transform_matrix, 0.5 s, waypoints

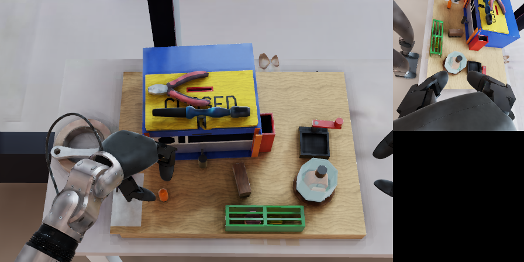R 303 -246 188, 22 64 -74, 95 3 31, 30, tips -12 57 127, -13 95 125, -47 34 57. L 306 90 77, -34 -49 -81, 82 -57 0, 29, tips 25 58 120, 29 94 125, 51 33 44. Camera 3 2 892, 45 3 -89, 4 -100 -1
right matrix: -0.214 0.952 0.220 0.303 0.770 0.026 0.638 -0.246 0.602 0.306 -0.738 0.188; gripper: 0.030; thumb: -0.012 0.057 0.127; index: -0.013 0.095 0.125; middle: -0.047 0.034 0.057
left matrix: 0.464 0.819 -0.337 0.306 0.659 -0.573 -0.487 0.090 -0.592 0.004 -0.806 0.077; gripper: 0.029; thumb: 0.025 0.058 0.120; index: 0.029 0.094 0.125; middle: 0.051 0.033 0.044

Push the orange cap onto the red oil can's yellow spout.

right matrix: -0.213 0.952 0.220 0.303 0.770 0.025 0.637 -0.246 0.601 0.305 -0.739 0.188; gripper: 0.036; index: -0.012 0.095 0.125
left matrix: 0.459 0.821 -0.339 0.301 0.658 -0.571 -0.491 0.084 -0.597 0.003 -0.803 0.053; gripper: 0.036; thumb: 0.025 0.059 0.120; index: 0.028 0.094 0.125
